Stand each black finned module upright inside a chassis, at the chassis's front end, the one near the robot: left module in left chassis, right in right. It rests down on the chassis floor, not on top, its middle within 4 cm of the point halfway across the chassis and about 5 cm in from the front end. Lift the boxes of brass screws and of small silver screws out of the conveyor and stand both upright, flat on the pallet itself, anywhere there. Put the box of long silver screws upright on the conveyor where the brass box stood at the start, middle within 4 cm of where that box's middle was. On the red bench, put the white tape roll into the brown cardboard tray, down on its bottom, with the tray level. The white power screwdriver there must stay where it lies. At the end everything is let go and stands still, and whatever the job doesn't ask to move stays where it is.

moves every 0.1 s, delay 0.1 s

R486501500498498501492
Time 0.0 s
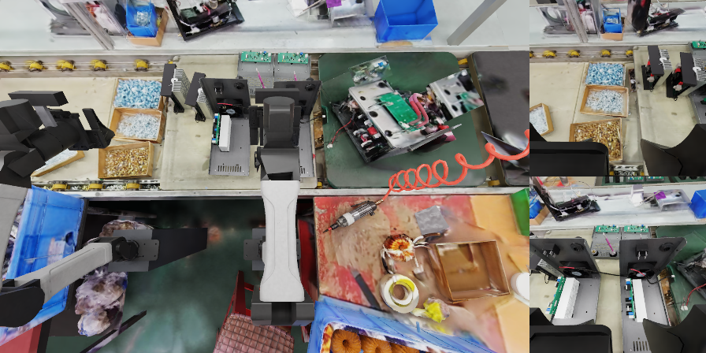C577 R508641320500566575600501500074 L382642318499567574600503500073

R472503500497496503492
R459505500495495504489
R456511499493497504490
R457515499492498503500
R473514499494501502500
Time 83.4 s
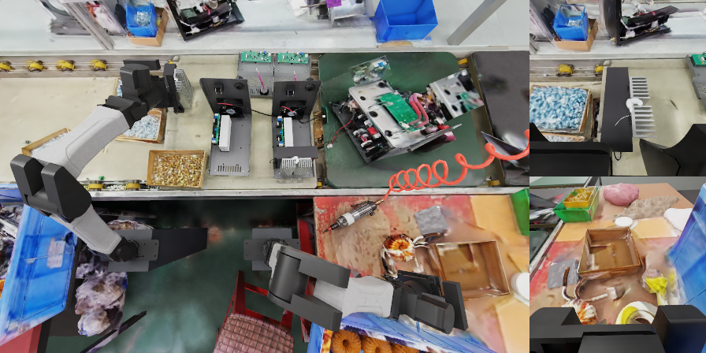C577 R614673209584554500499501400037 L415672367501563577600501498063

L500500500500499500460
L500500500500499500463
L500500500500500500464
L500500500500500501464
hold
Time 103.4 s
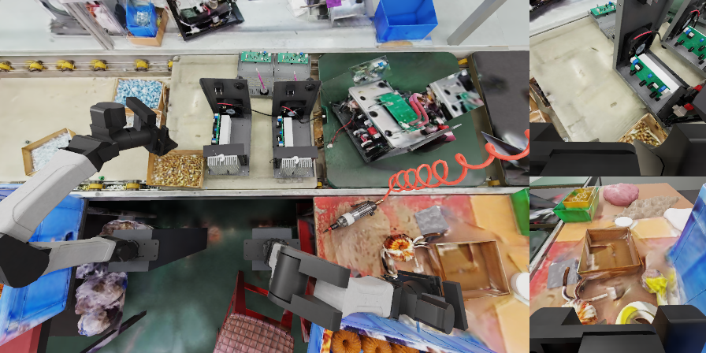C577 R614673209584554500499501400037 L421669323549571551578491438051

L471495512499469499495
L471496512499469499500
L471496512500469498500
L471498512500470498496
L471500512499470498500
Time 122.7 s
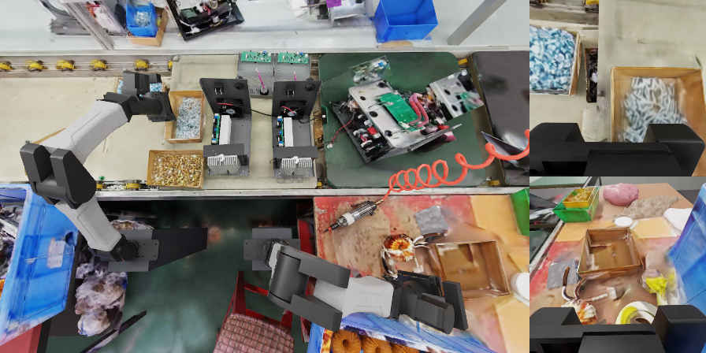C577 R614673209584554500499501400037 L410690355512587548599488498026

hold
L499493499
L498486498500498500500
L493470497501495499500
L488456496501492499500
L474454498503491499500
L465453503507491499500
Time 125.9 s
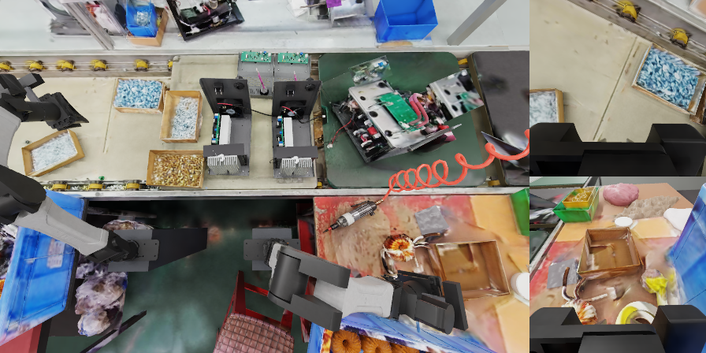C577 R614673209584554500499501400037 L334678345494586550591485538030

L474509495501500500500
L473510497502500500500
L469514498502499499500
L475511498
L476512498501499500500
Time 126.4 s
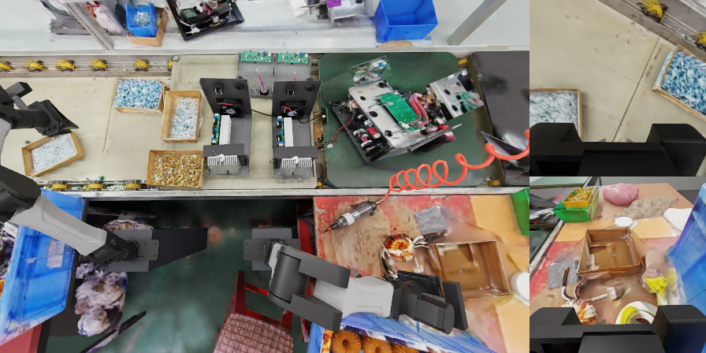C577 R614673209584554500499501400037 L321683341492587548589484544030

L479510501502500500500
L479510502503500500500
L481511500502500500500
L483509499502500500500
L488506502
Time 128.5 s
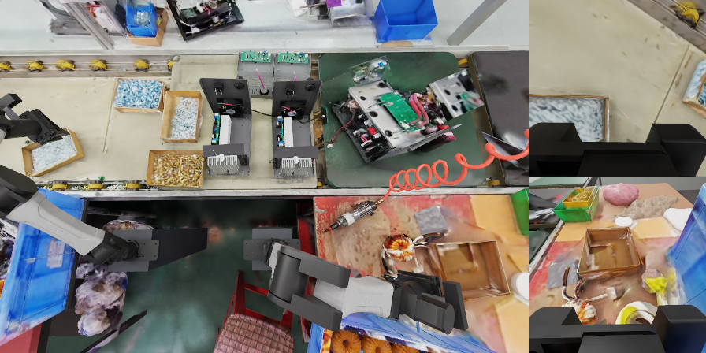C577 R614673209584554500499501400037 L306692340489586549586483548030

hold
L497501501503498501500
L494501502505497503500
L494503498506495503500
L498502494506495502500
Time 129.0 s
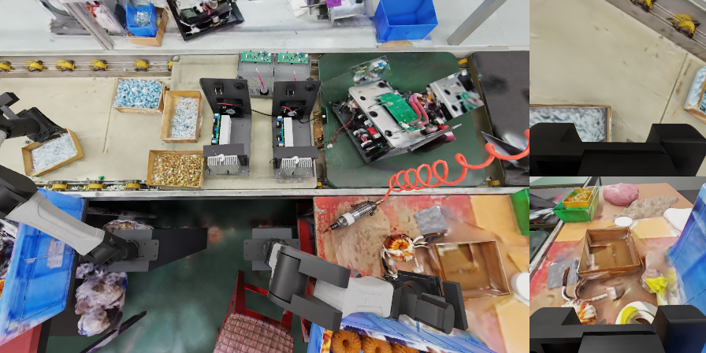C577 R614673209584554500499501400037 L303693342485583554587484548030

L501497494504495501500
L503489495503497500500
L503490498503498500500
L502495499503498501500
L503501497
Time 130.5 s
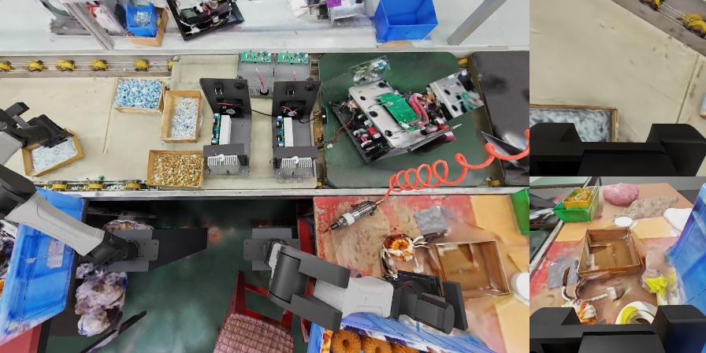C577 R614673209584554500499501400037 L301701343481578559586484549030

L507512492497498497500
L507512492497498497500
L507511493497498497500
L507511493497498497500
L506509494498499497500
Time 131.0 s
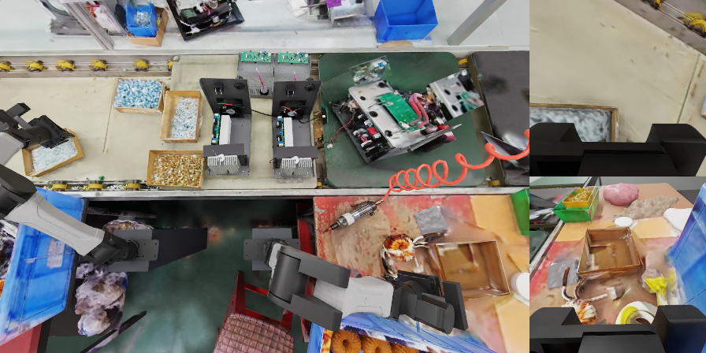C577 R614673209584554500499501400037 L301703342481579559585484549030

L504505496
L502503498
hold
hold
hold
L500500499500500500470
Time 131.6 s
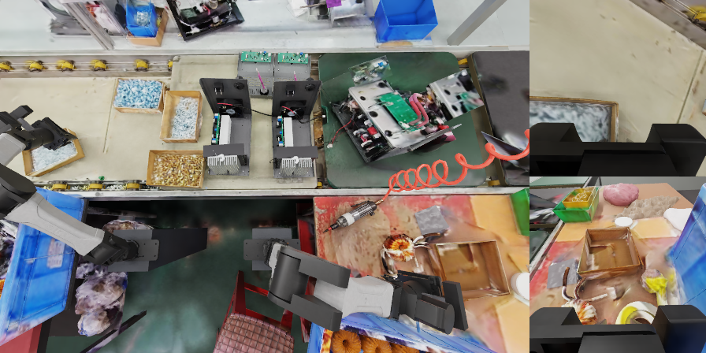C577 R614673209584554500499501400037 L302704341482580557585483550030

L500500499500500500470
L500500500500500500483
L500499501500500500495
L500499500500500500495
L500499501500500500495
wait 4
L503498500500501499495
L507496499500502498495
L516493497499504496495
L525489495499506493495
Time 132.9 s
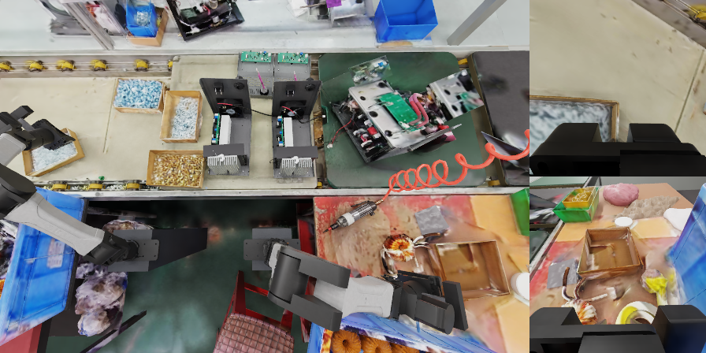C577 R614673209584554500499501400037 L302704341482580557585483551005

L536486493499509492495
L546484492500511492495
L556484493502513492495
L563484496503514493494
L555484502504513493494
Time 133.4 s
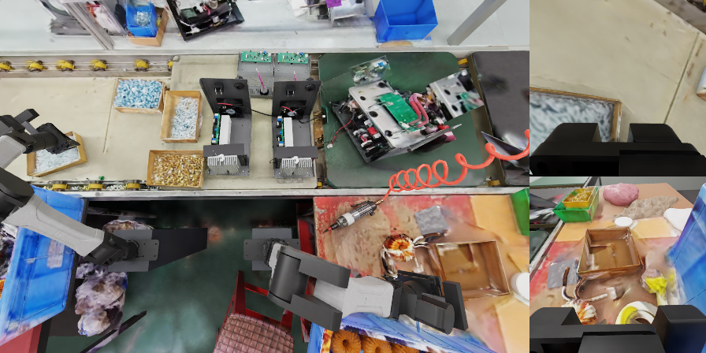C577 R614673209584554500499501400037 L310704335488584554587483547006

L558485503505514493494
L560485503506515493494
L556486503506513493494
L560486503506514493495
L563487502506515493495
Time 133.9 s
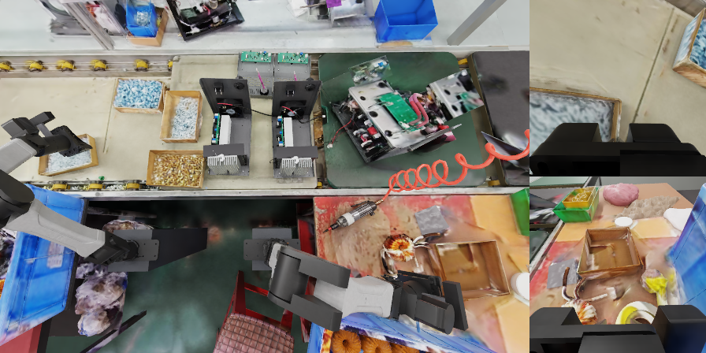C577 R614673209584554500499501400037 L323704331494584554591482537005

L558487502505514493495
L561487501505515492495
L563488500506515492495
L557488500505514492495
L561489499505515492496
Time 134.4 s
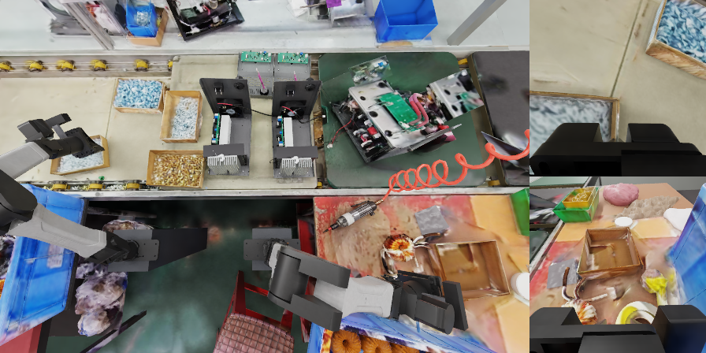C577 R614673209584554500499501400037 L339703329501584555595482525005

L564489498505516492496
L559489497505514492496
L563490497504515491496
L564490496504515491496
L557490496504514491496
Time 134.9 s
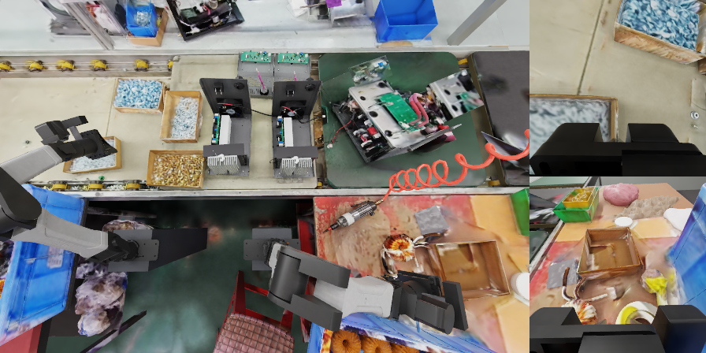C577 R614673209584554500499501400037 L351703327507583555597482515004

L560491495504514491496
L563491494505514491496
L556491494504513491496
L559491493503512490496
L559492492503512490496
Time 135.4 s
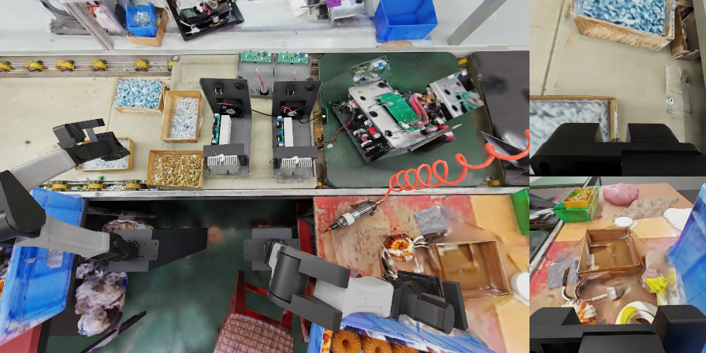C577 R614673209584554500499501400037 L364703325513583555598482504004

L561493491502511490496
L562494490502510490496
L558494490502508490496
L553495489501506490496
L544495491500505490496
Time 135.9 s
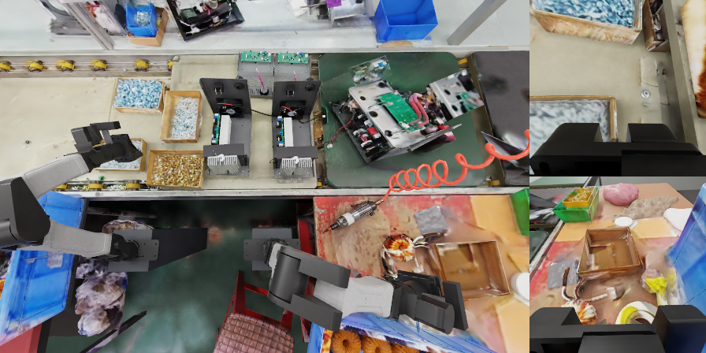C577 R614673209584554500499501400037 L377703323516582556598483497004

L534498492500503492496
L527500493501502494496
L522502494501502495496
L519504495501502496496
L517505495500502496496
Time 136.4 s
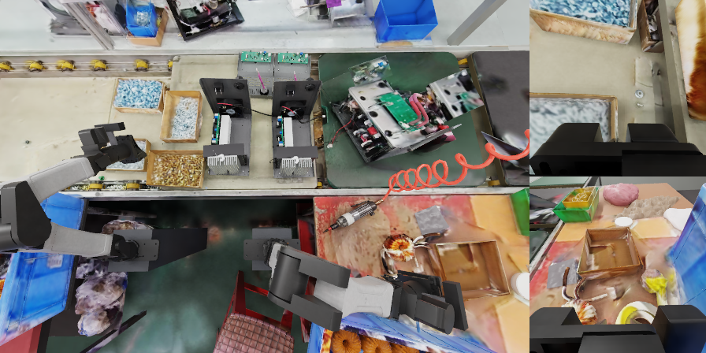C577 R614673209584554500499501400037 L380703323514581557599484500004

L514506495500502497496
L513507495499502497496
L511508495499501498496
L508509496499501499496
L509509495
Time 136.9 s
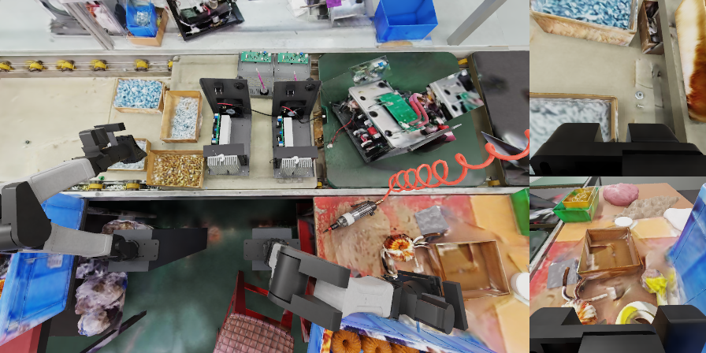C577 R614673209584554500499501400037 L380703324513580559599484501004

L509509495
L508509495
L508509495
L509509495
L509509495
L508509495
L508509495
L508509495
L508509494
L509509495
L509509495
L508509494
L510504491497502499496
L511500487495502498496
L512499482495501497496
L513496480495499496496
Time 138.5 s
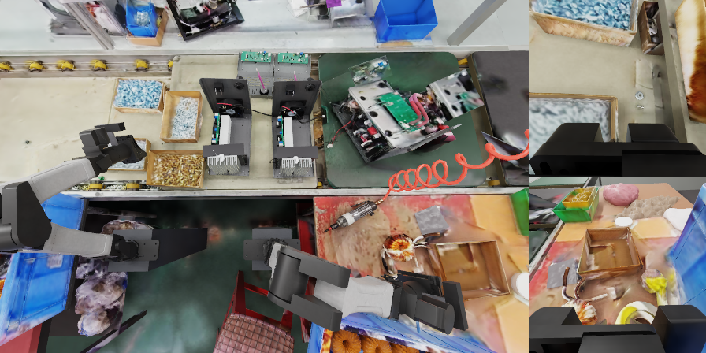C577 R614673209584554500499501400037 L380703323512580559599484501004

L513497477496498495496
L513497478497496495496
L513497481498496495496
L512499487500497496495
L510502492501498496495
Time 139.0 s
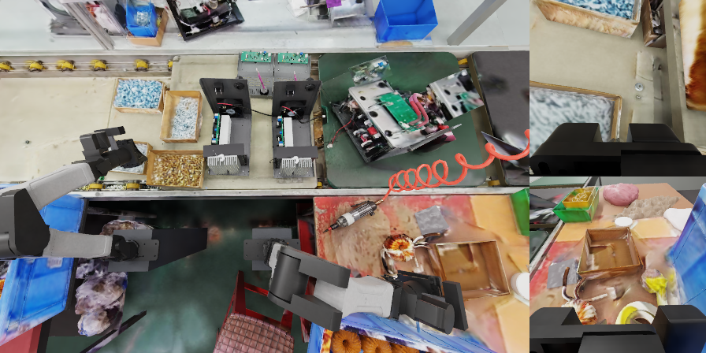C577 R614673209584554500499501400037 L381703319511582557598483505005

L510503495501499496495
L509504497501499497495
L509505498501499497495
L509505498
L508505497
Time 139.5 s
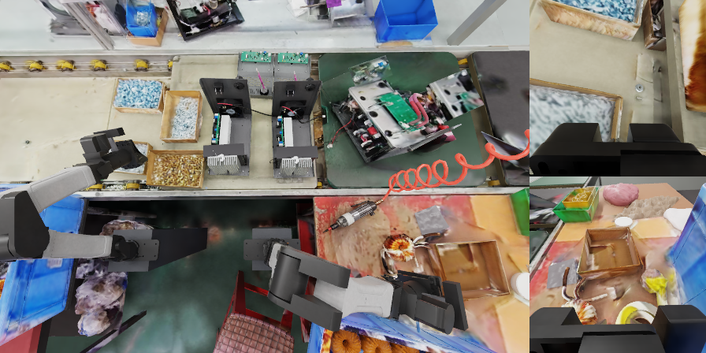C577 R614673209584554500499501400037 L382703319510580559598482507005

L508504496
L508504496
L508505496
L508505496
L508504496
L508504496
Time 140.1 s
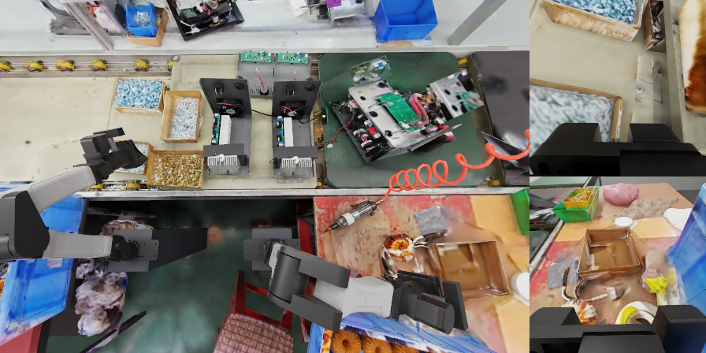C577 R614673209584554500499501400037 L382703319510579560598482507005

L508504496
L508504496
L508504496
L508504496
L508504496
L505504497499501498519
L503504499499501498519
L501503501499501498516
L497498506
L496494508
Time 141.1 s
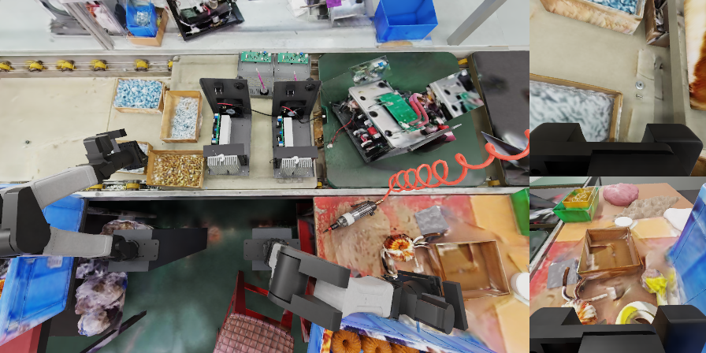C577 R614673209584554500499501400037 L383706318512581557598480508024

L496492509503502500500
L495490510504501501500
L495490510504501501500
L495490510504501502500
L495490510504501502500
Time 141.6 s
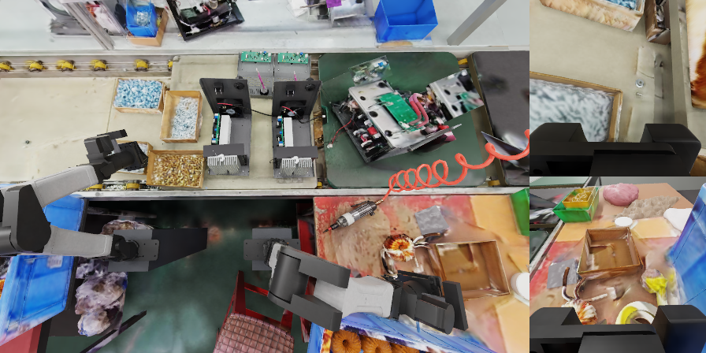C577 R614673209584554500499501400037 L383707317513581557597479508023

L496490510503501502500
L496491508503501501500
L497494506
L499497502
L501497501
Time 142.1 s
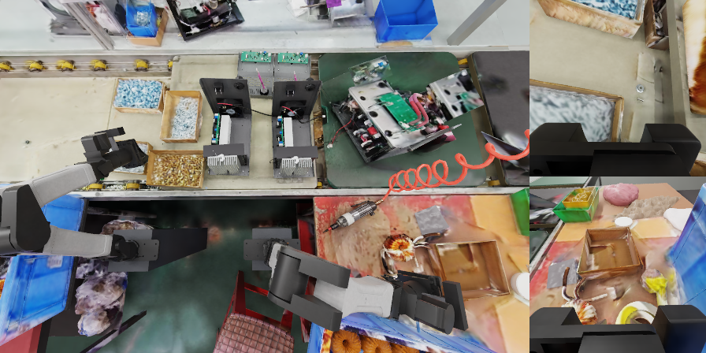C577 R614673209584554500499501400037 L382705319513580558598480507023

L501497501
L501497501
L501497501
L501497501
L500498501
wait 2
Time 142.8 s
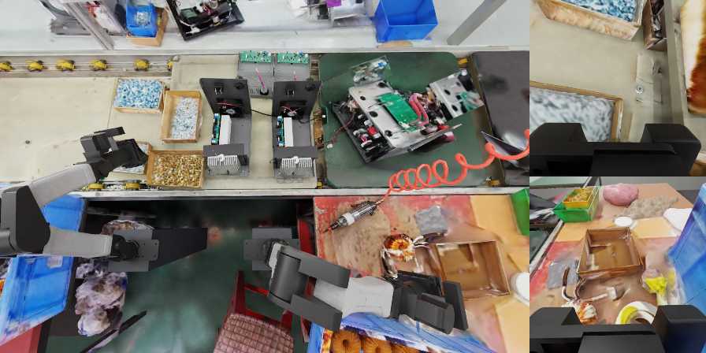C577 R614673209584554500499501400037 L382704320513580559598480506023

hold
L499490500
L497481500
R500506501 L493468502
R499512501 L490459505
R498516501 L490463505
R496524502 L488464504
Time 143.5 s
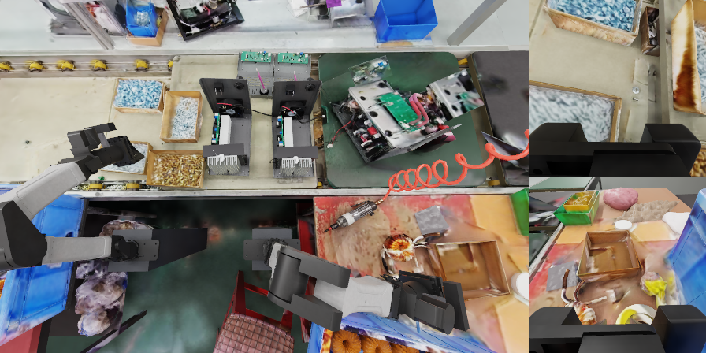C577 R615673209585552499499500400037 L380692319513580558598479507023

R497529502501500503500 L487465501
R497529502501500503500 L486466500
R497527503501500503500 L487467503
R497523503501499503500 L489472503
R498520502 L490478501
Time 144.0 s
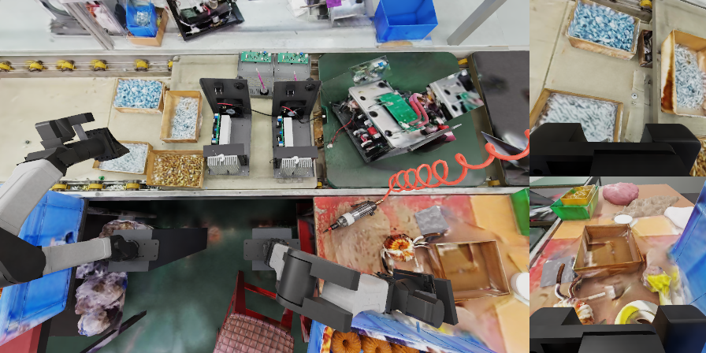C577 R615679209585552500499500400037 L375680319513580558598479507023

R497518502 L492483501
R497517503 L493486501
R497515503 L495489501
R497513502 L496493500
R497513502 L496494500
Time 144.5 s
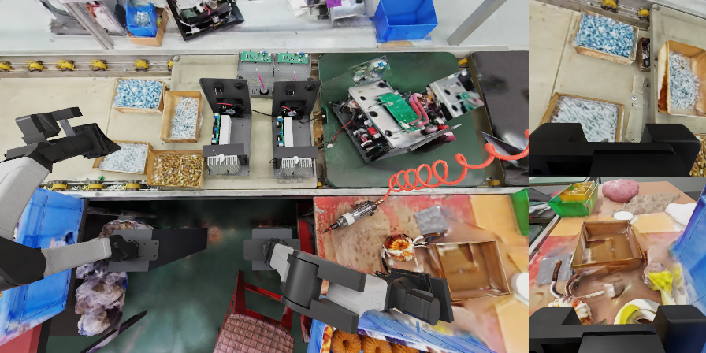C577 R616682209585553500499501400037 L372673319513580559598479507023

R497514502 L496493500
R497516503 L496492500
R496517503 L495491501
R496516503 L496493501
R496513503 L497496501
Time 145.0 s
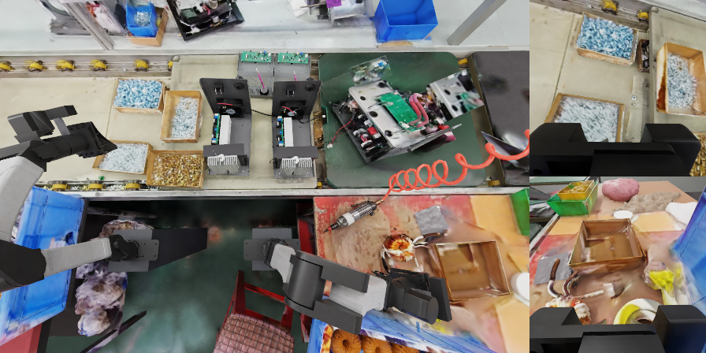C577 R616684209585553500499501400037 L371670319513580559598479506023

R497511502 L498498500
R497510502
R497510502
R497509502
R497508502
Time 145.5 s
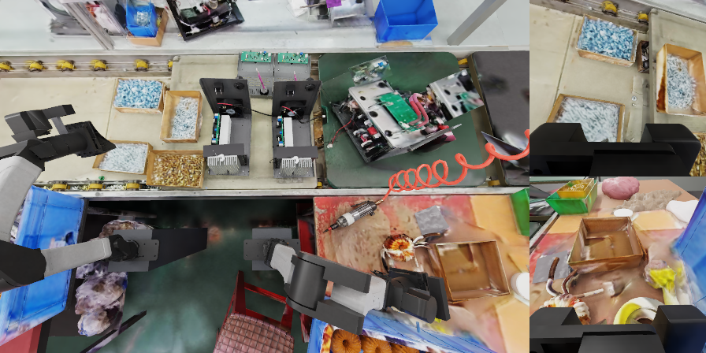C577 R616685209585553500499501400037 L371670319513580559598479506023

R498505501
R499502501
hold
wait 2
R500502500
R500503500
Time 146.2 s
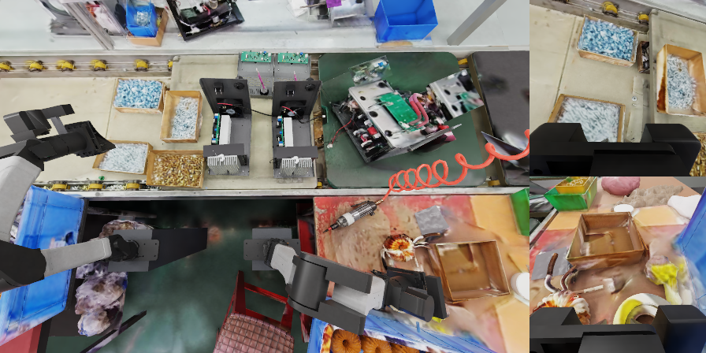C577 R615687209584554500499501400037 L370669319513580559598479506023

R500504500
R499503500
hold
hold
R500500500500501500463
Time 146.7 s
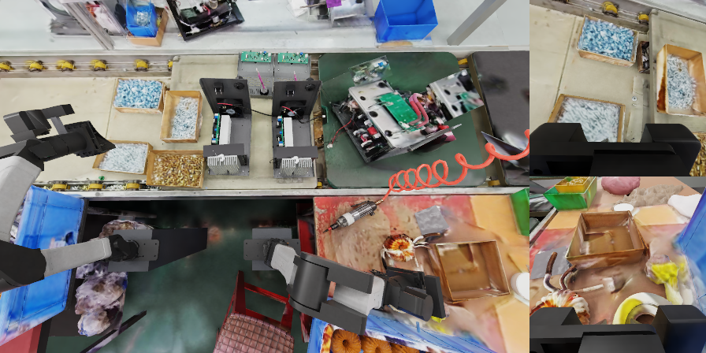C577 R615688209584554500499501400037 L370669319513580559598479506023

R500500500500501500463
R500500500500500500479
R500500501500500500483
R500500501500500500483
R500500501500500500483
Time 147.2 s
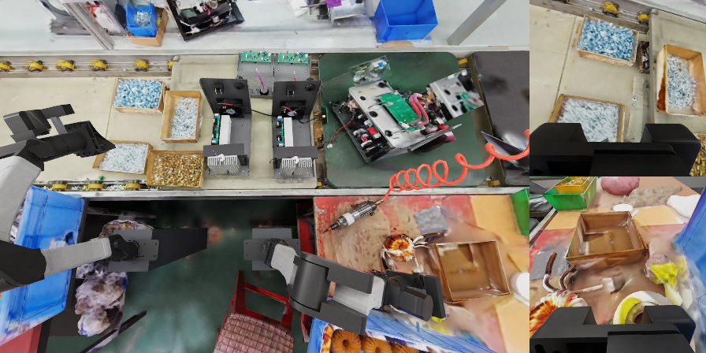C577 R615688209584554500499501400018 L370669319513580559598479506023

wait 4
R500497501
R500494501
R500486501
R500478500
R502475500
R506473499499500497490
R509473498498500496490
R509474497498500495490
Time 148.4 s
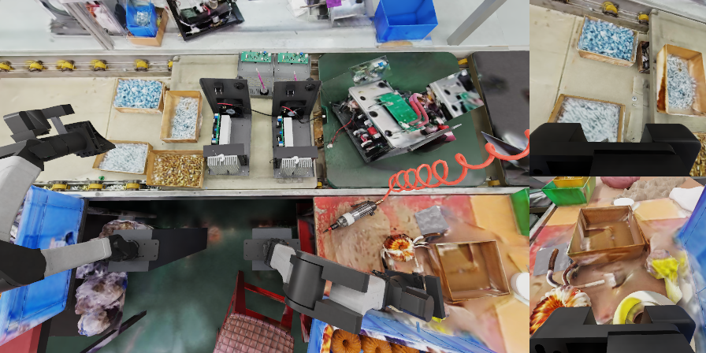C577 R612688210581559500499503400018 L370669319513580559598479506023

R510474497498500494490
R511474497498500494490
R510474497498500494490
R510474497498500494490
R511476497498500494490
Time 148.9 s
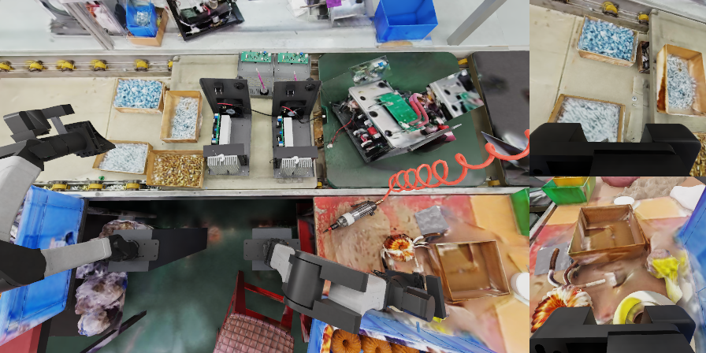C577 R612687210581559500499503400018 L370669319513580559598479506023

R509481497498500495490
R505491499
R500499500
hold
R499502499
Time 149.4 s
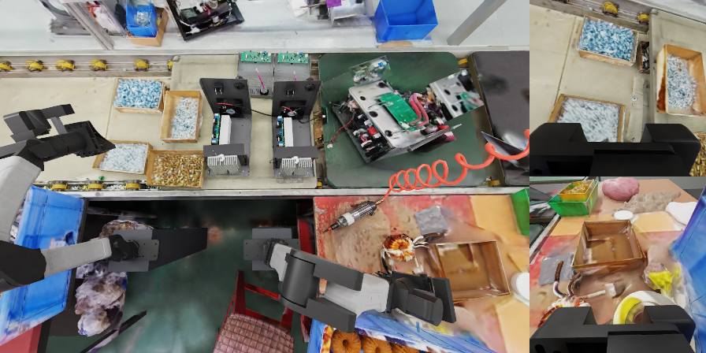C577 R615681209584554500499501400018 L370669319513580559598479506023

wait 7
R499495500501498500490
R500488500
R504472502500494499490
R511453503499491495490
R527442508499488492490
R537442514499487492490
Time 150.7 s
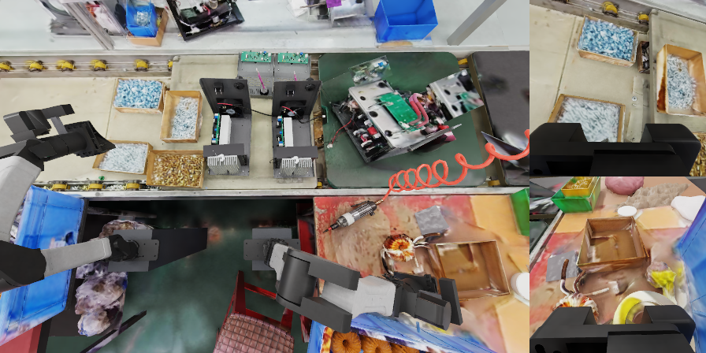C577 R616673211582557504504503400018 L370669319513580559598479506023

R541456518499488494490
R541474521499488497490
R538492524501488501490
R537502522501489503490
R540502519500489502490
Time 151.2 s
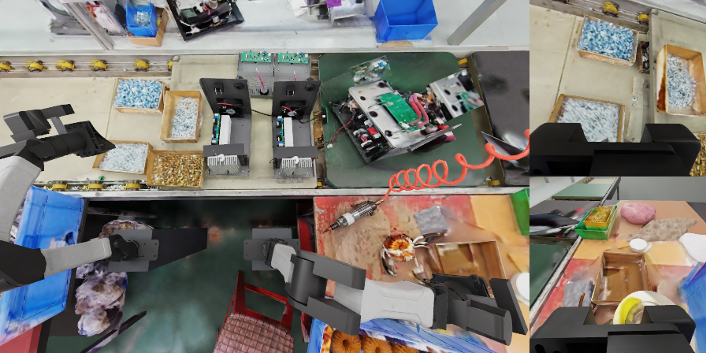C577 R631657215585552512514501401018 L370669319513580559598479506023

R541499518500488501490
R543503517500487501490
R544508516500487501490
R544512516500487502490
R543519516500486502490
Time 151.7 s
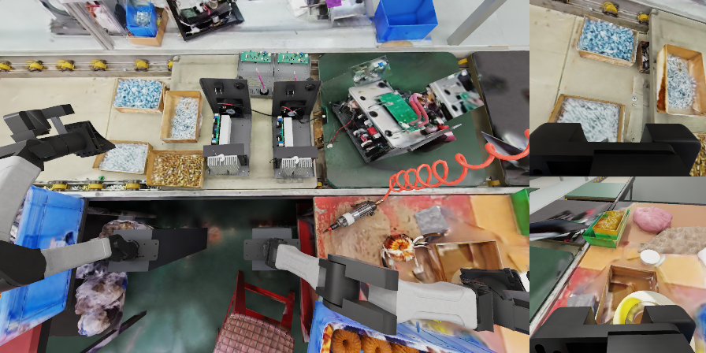C577 R648655220582553522525501403018 L370669319513580559598479506023

R541522515500485501490
R536523513500486501490
R528523512500487501490
R523521512500488501490
R519519512500489500490
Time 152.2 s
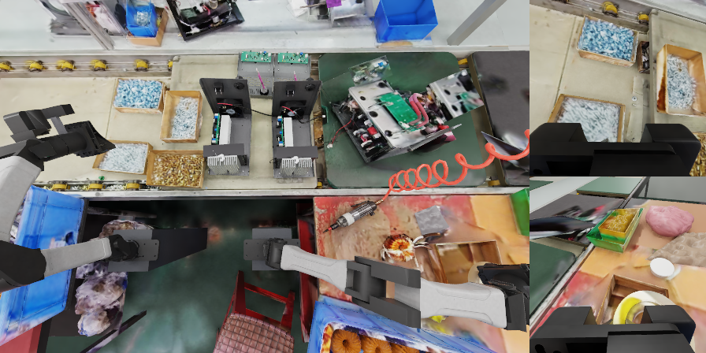C577 R663660223578554531536502407018 L370669319513580559598479506023

R516519511500491500490
R512519510501492500490
R510520509501492501490
R509520509501493502490
R509520508501493501490
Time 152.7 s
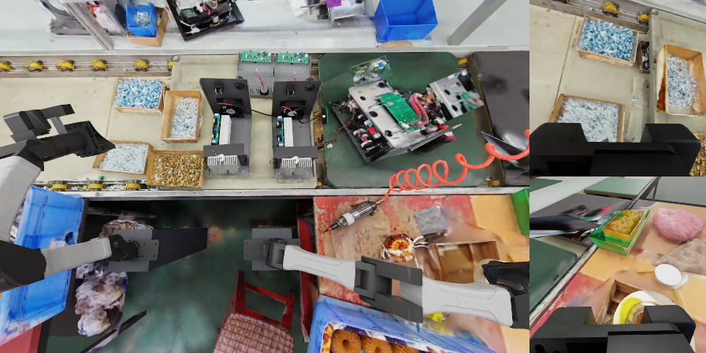C577 R668662224576554537543501410018 L370669319513580559598479506023

R509520508501493501490
R508520508501494501490
R506519507501495501490
R503518507501495502490
R502515507501496502490
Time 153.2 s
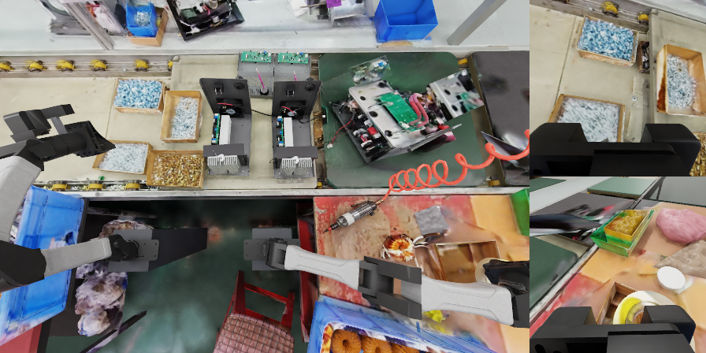C577 R670664224575553539545501411018 L370669319513580559598479506023

R502515507501496501490
R501516507501496502490
R501516506501496502490
R502515505500497502490
R500512504
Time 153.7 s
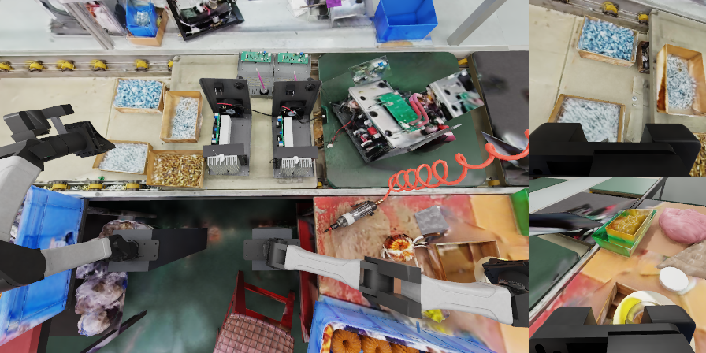C577 R671665225574553540547502412018 L370669319513580559598479506023

R500504503
R500497501
R500496500
R500497499
R500497499
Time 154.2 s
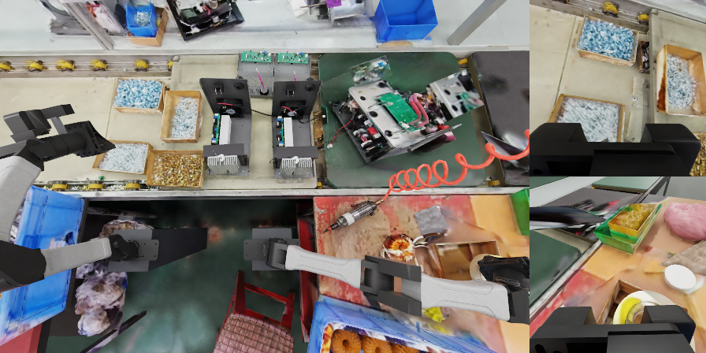C577 R671668226573555542548503413018 L370669319513580559598479506023

R500497499
R500497499
R500498499
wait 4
R501510500
R501522500
R499534500
R494536501501500503490
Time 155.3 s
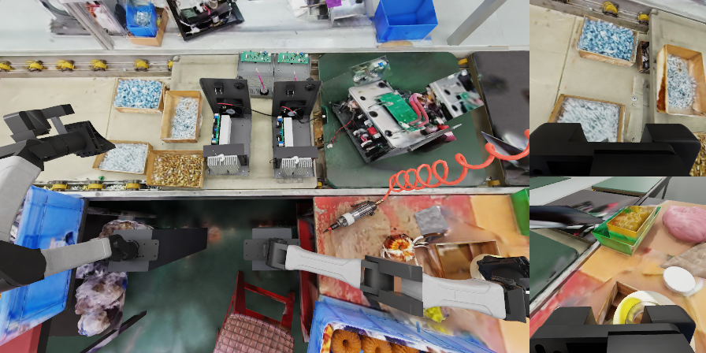C577 R672672226574553542548501413018 L370669319513580559598479506023

R495520501
R497511501
R498507501
R498506501
R497506501
